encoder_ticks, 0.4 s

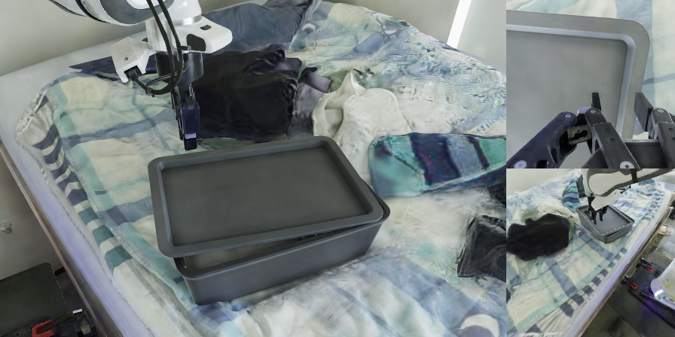R joints 2 -10 11 -122 -5 109 28, 478 84 207, -6 -13 -99, 25 96 -14, 37. Camera 216 -528 672, 42 65 -63, 84 -55 0
2072,1932,2168,657,1990,3290,2361,37

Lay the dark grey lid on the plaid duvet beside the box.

2111,2266,2196,1040,1801,3101,2480,35
